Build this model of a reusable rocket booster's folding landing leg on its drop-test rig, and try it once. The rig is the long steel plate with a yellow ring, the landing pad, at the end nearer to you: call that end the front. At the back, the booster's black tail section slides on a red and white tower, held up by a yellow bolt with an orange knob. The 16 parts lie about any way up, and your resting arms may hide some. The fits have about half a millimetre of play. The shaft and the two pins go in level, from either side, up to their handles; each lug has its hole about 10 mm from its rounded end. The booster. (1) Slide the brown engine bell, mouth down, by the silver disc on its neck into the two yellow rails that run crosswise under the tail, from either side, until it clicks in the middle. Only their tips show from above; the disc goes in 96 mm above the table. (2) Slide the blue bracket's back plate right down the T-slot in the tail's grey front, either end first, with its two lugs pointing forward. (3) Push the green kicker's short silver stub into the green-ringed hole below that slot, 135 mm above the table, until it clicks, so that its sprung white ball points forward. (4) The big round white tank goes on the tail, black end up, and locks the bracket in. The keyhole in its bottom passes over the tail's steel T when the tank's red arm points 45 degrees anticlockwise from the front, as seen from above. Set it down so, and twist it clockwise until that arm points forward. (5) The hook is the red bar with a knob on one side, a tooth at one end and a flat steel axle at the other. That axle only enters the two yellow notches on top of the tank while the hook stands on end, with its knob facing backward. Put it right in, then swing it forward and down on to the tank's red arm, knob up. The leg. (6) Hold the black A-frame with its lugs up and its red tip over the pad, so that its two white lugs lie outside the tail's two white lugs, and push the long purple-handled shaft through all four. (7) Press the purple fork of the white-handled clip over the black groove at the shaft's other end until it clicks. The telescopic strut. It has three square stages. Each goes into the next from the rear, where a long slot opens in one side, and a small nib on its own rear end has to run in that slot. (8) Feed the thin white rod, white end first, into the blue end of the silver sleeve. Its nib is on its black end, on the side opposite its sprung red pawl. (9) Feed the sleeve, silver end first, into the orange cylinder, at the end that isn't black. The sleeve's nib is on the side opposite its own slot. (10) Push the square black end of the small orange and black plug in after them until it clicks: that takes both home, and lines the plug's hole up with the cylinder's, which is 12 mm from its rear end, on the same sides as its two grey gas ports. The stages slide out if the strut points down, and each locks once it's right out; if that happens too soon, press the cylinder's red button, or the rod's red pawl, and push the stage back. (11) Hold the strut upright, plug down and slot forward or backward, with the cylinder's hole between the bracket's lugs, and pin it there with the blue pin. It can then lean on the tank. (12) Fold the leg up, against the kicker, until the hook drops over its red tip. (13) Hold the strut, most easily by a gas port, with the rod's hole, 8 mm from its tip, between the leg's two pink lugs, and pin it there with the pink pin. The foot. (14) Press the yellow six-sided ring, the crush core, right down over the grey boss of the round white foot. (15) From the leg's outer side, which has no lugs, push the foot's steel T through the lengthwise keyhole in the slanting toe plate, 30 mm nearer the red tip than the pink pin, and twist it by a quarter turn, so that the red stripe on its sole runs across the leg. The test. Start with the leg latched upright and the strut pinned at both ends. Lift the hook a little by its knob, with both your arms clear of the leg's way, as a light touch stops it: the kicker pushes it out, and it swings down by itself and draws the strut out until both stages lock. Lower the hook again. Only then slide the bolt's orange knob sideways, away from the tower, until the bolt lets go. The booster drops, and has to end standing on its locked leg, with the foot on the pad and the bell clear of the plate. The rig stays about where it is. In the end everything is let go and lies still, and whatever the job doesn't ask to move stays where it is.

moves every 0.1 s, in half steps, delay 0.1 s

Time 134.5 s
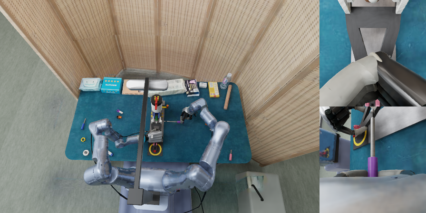C562 R538802376446562443505570571016e576713326 L492815355501591541600501495056e422721338

R486500500
R490500500
hold
hold
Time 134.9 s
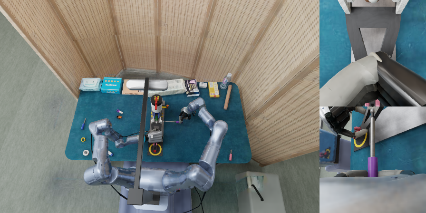C562 R536802376447562442505571571016e574713327 L492815355501591541600501495056e422721338

hold
R496500499
R490500500500502502490
R486500500
R486500500
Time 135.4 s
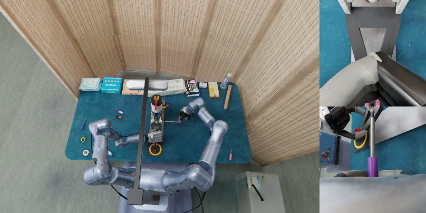C562 R535802376446561443505571571016e574713327 L492815355501591541600501495056e422721338

R488500500
R490500500
R492500499
R496500501
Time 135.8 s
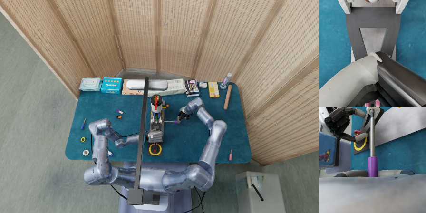C562 R533802376446561443505571571016e573713327 L492815355501591541600501495056e422721337

hold
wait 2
R494500501 L500500500500500498490
R490500502
R488500502
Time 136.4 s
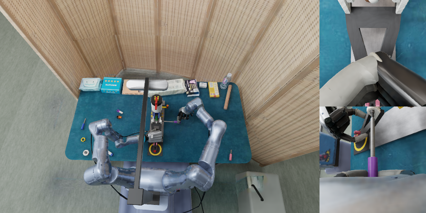C562 R532802376446561442505571571016e573713327 L492815355502591540600500495056e422721337

R492500501
hold
hold
hold
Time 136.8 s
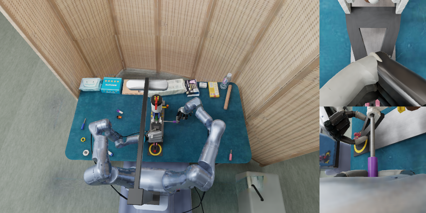C562 R530802376446561442505571571016e571714328 L492815355502591541600500495056e422722337

hold
R490500500
R478500502
R470500501
R470500501
R466500502
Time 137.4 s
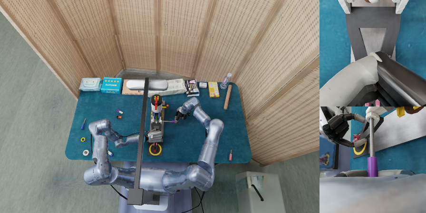C562 R526802377446562443506571571016e569714329 L492815355502591541600500495056e422722337

R466498502
R467498500
R471500499
R482500499
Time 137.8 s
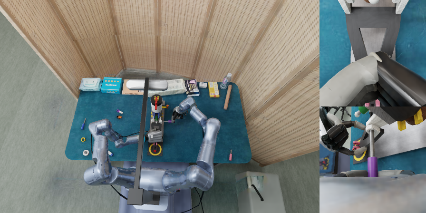C562 R520802377446561443505570571016e566714331 L492815356502591541600500495056e422722337

R487500498
R488500500
R486500500
R486500500
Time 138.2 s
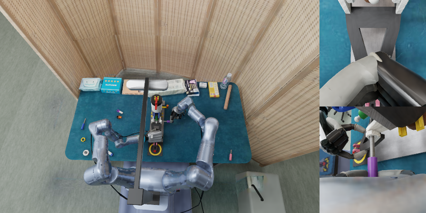C562 R519802377446562443505571571016e564714331 L492815356502591541600500495056e422722337

R486500500
R486500500
R482500501
R482498501
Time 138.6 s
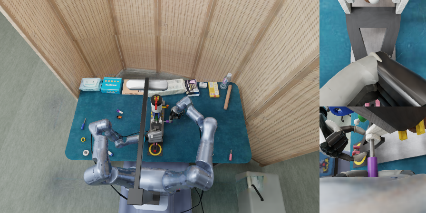C562 R517802377447562442506571570016e562714332 L492815356502591541600500495056e422722337

R482498501
R484498501
R484498501
R484498501
R484498501
R484498501
R484498501
R484498501
R484498501
R484498501
R484498501
R484498501
R484498501
R488500500490500504490 L500500498500500502490
R492500501482500503490 L500498498501498506490
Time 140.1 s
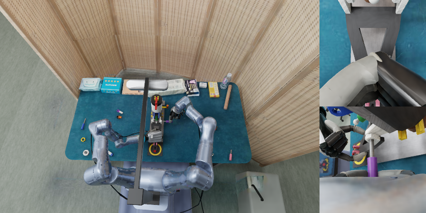C562 R517802377447561441506572570016e561714332 L492815356502591541600500495056e422721337

R490500502488502502490 L498498498499500504490
R490500500 L496500501498506500490
R490500500509500503490 L496502503502506498490
R490500500519500503490 L496504503502506498490
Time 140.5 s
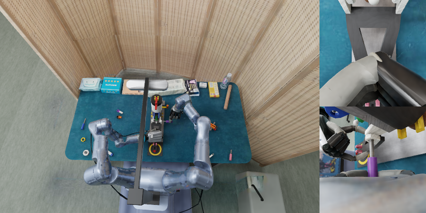C562 R517802377447558438507576565016e556715333 L492815356502592540600501494056e422720338

R490500502523498502490 L502502500501500494490
R490500502523496502490 L504502499501498494490
R488500502513496504490 L506502497499494496490
R488500502505496503490 L506500499500492498490
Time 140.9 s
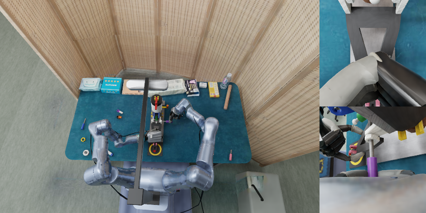C562 R517802377447566447508566574016e564713331 L492815356505591541600498493056e422722337

R488500502492498503490 L506498497498494502490
R488500502485498505490 L502498498499496506490
R488498502481502505490 L498500498501500504490
R486500500480504503490 L496500501500506500490
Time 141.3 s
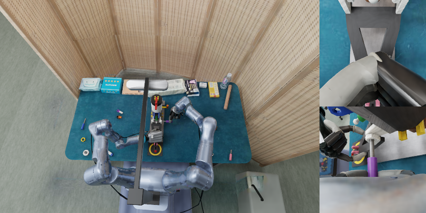C562 R517802377448561440506572569016e560714332 L493815355501591540600500497056e422722337

R486500500489504504490 L496500501
R486500502
R486500502
R488498502
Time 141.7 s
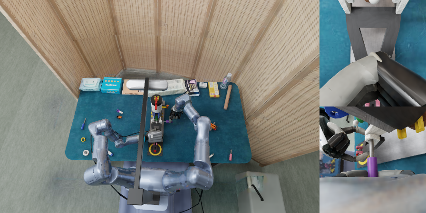C562 R517802377447558438507576565016e554715333 L492815355503592540600499495056e422722337

R488498502
R486500502
R486500502
R488500502
R488498502
R486498502
R486500502
R488500502
R488500502
R490500502492500503490 L498500500500504498490
R492500501484500503490 L494502503500508498490
R490500502488502502490 L498502502501502496490
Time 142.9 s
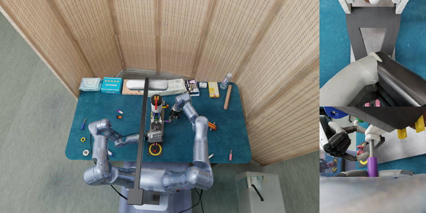C562 R517802377447555435506579561016e551716334 L492815356504592540600499493056e422722337

R488500502 L506502499501496494490
R490500502509502503490 L508502497499492496490
R490500502519502503490 L508500497498490500490
R492500501525496504490 L504498497497492505490
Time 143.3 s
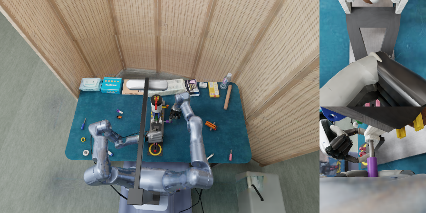C562 R517802377446555436509579561016e546716334 L492815355504591542600497495056e422723337

R492500501525494502490 L500496498497496509490
R492500501514496502490 L496498501497502509490
R492500501505496503490 L492498501497506507490
R492500501492498503490 L490500504500508502490
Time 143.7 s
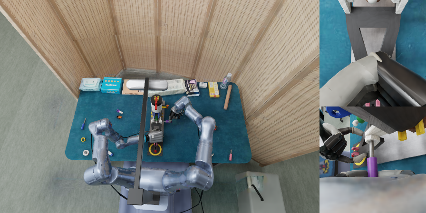C562 R517802377447562442508571570016e559714332 L492815355499591540600502497056e422721338

R490500502482500503490 L493502505502510498490
R490500502480502503490 L498502502501502496490
R490500502480502503490 L504502499501494494490
R490500502489502504490 L506502499497494494490
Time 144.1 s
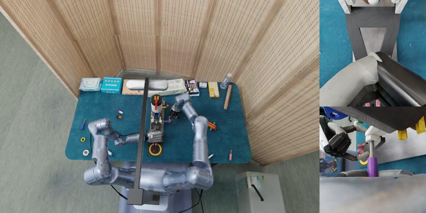C562 R517802377448555435506579561016e550716334 L492815356501591542600502493056e422720338

R490500502496506503490
R490500504
R490500504
R490500504
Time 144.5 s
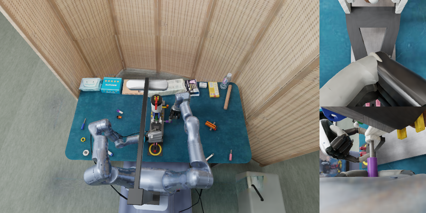C562 R517802377447552434507581558016e540717334 L492815355502591541600500495056e422722337

R490500504e510500500
R490500504e512500500
R490500504e514500502
R490500504e514500502
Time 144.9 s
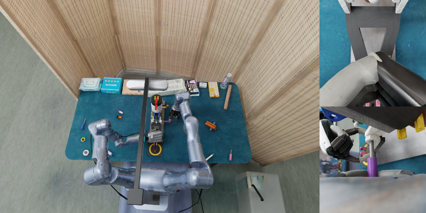C562 R517802377447552434507581558016e539717334 L492815355502591541600500495056e422722337

R490500504e516500501
R490500504e516500501
R490500504e516500501
R490500504e516500501
R494498499498502502490 L506500497500496498490
R494498499 L506500497
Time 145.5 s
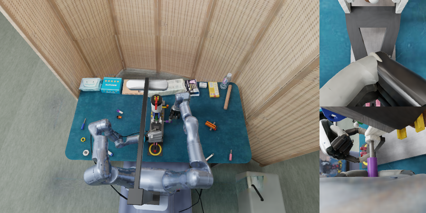C562 R517802377446552434507581558016e539717334 L492815355502591541600500495056e422722337

R494498499e486500498
R494500499e486500498
R494500499e487500498
R494498499e487500498
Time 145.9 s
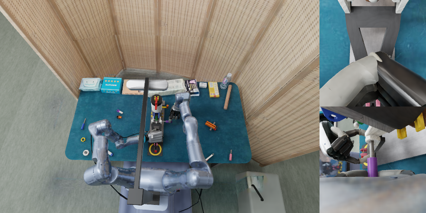C562 R517802377446552434507581558016e538717334 L493815355502591540600499497056e422722337

R494498501e487500498
R494500501e487500498
R494500499
R494498501
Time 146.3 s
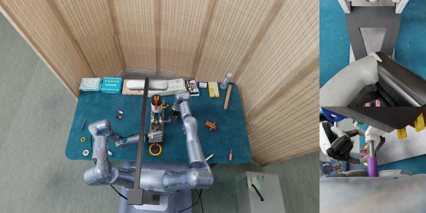C562 R517802377446552434507581558016e537717334 L493815355502591540600499497056e422723337

R494498501
R496500501
hold
hold
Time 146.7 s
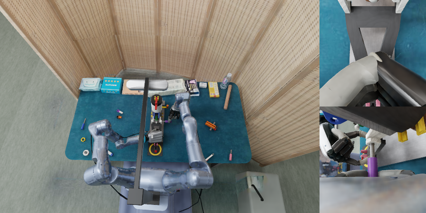C562 R516802377445551434506581558016e537717334 L493815355502591540600499497056e422723337

R498500500
R494500499
R496500499
R496500499
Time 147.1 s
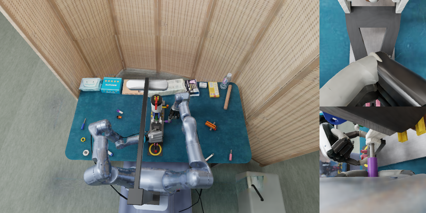C562 R515802377446552434507581558016e536717334 L493815355502591540600499497056e422722337

R496500499
R496500499
R496500499
R496500499
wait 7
L494498501501502506490
L494498501501502506490
hold
hold
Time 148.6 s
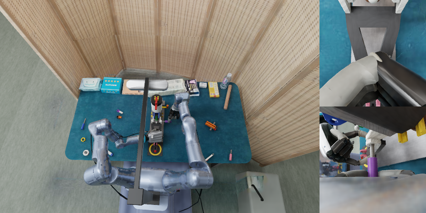C562 R515802377445552434507581558016e536717334 L492815355501591541600501496056e422721337

hold
L498500502500500500524
L498500502500500500524
L498500502500500500519
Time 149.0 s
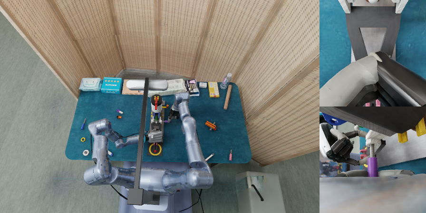C562 R514802377445551434506581558016e536717334 L492815355500592540600502496066e422721337

R506502501 L501498504500500500506
R506502501
R506500501
R506500501
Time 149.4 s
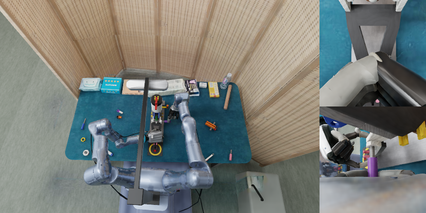C562 R514802377445551434506581558016e536717334 L492815355500592540600502496068e422719338

R506502499 L501480492
R504502499 L499458482
L503448473
L507448470
L507470481
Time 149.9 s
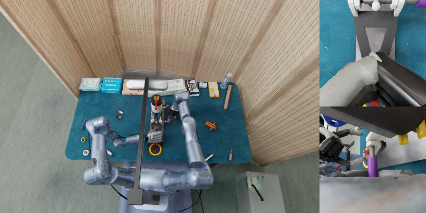C562 R514802377445551434506581558016e536717334 L491807352499591541600503496068e420715338

L506490491
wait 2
R496500501
R490500502
R487500496498500502490
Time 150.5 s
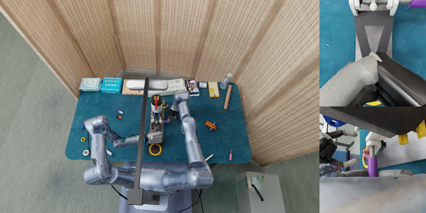C562 R514802377445551434507581558016e536717334 L492805351500591540600502495068e420712339

R489500496
R491500497
R491500497
R491500497
R493500497
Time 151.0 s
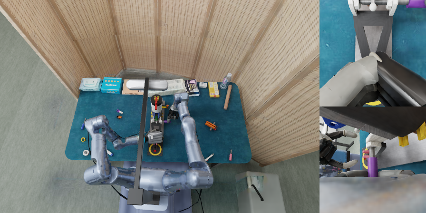C562 R514802377445551434506581558016e535717333 L492805351500592540600502495068e420712339

R496498499
R496498499
R496500499
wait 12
R499498494498502500490
R499498494
R499500494
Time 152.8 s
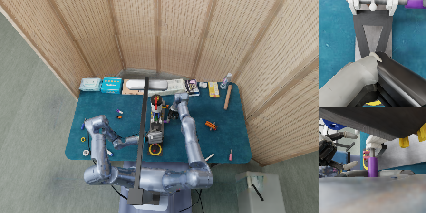C562 R513802377444551434506582558016e535717333 L492805351500592540600502495068e420712339

R499500496
R499498496
R499498496
R499500496
R499500496
R499498496
R499498496
R499500496
R499500496
R499498496
R499498496
R499500496
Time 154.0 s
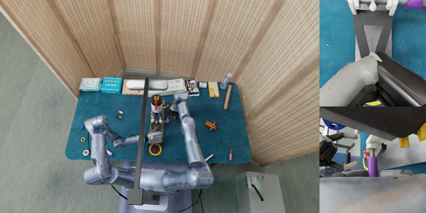C562 R513802377444550434507582557016e535717333 L492805351500592540600502495068e420712339

R499500496
R499498496
R499498496
R499500496
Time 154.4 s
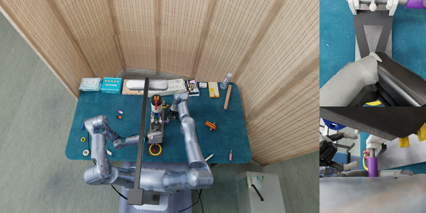C562 R513802377444550434507582557016e535717333 L492805351500592540600502495068e420712339

R499500496
R499498496
R499498496
R499500496
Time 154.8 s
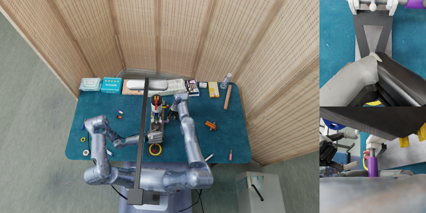C562 R513802377444550434507582557016e534717333 L492805351500592540600502495068e420712339

R499500496
R499498496
R499498496e511500502
R499500496e513500502
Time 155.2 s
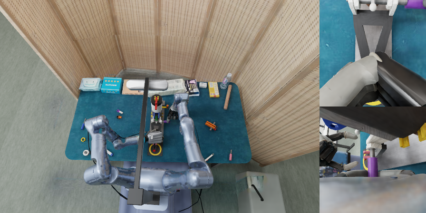C562 R513802377444550435506582557016e533717333 L492805351500592540600502495068e420712339

R499500496e517498503
R499498496e519498503
R499498496e521498504
R499500496e523498504
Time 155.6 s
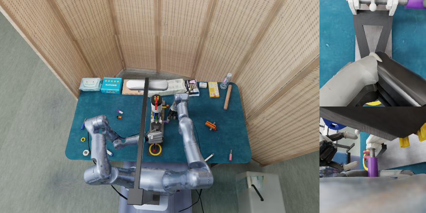C562 R513802377444551435506582557016e532717333 L492805351500592540600502495069e420712339

R499500496e525498504
R499498496e525498504
R499498496e525498504
R499500496e525498504
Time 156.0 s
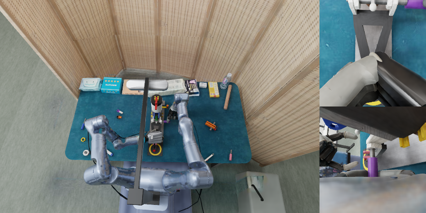C562 R513802377444551435507582557016e531717333 L492805351500592540600502495069e420712339

R499500496e527500505
R499498496e527500505
R499498496e527500505
R499500496e527498505
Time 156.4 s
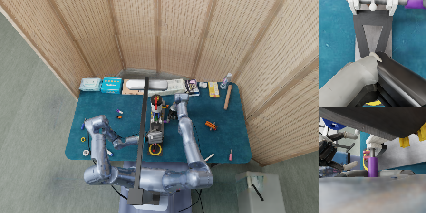C562 R513802376444551435507582557016e531717333 L492805351500592540600502495069e420712339

R499500496e527498505
R499498496e527498505
R499498496e527498505
R499500496e527498505
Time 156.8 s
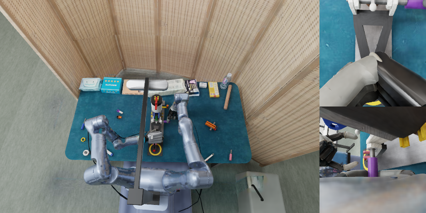C562 R513802376444551435507582557016e531717333 L492805351500592540600502495069e420712339

R499500496
R499498496
R499498496
R499500496
R499500496
R499498496
R499498496
R499500496
R499500496
R499498496
R499498496
R499500496
R499500496
R499498496
R498498490496500501490
R498498490
R499498492e532498507
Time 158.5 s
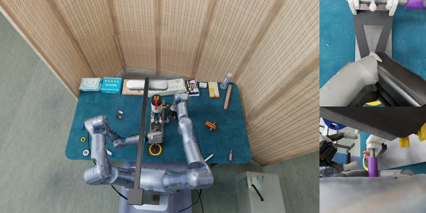C562 R513802376444550435506582557016e531717333 L492805351500592540600502495069e420712339

R499498492e531498505
R499498492e527498505
R499498492e523498504
R499498492e523500504
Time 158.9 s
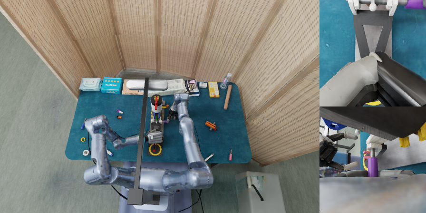C562 R513802376443550435507582557016e532717333 L492805351500592540600502495069e420712339

R499498492e521500502
R499498492e521500502
R499498492e521500502
R499498492e519500503
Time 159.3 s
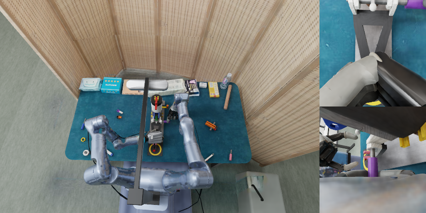C562 R513802376443550435506582557016e533717333 L492805351500592540600502495069e420712339

R499498492e519498503
R499498492e519498503
R499498492e519498503
R499498492e519498503
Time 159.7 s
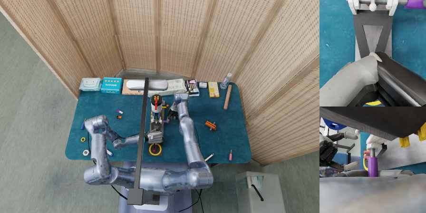C562 R513802376443550435507582557016e533717333 L492805351500592540600502495069e420712339

R499498492
R499498492
R499498492
R499498492
R499498492
R499498492
R499498492
R499498492
R499498492
R499498492
R499498492
R499498492
R499498492
R499498492
R498500490
R498500490
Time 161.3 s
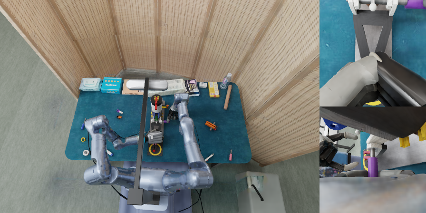C562 R513802376443550435506582557016e533717333 L492805351500592540600502495069e420712339

R498500490e513500502
R498498490e517500503
R498498490e521500504
R498500490e525500504
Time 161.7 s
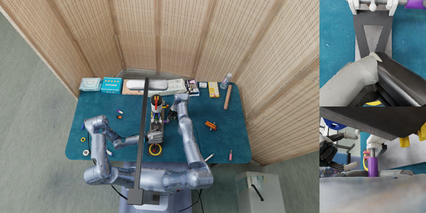C562 R513802376443550435506582557016e531717333 L492805351500592540600502495069e420712339

R498500490e525500506
R498498490e525498506
R498498490e525498506
R498500490e525500506
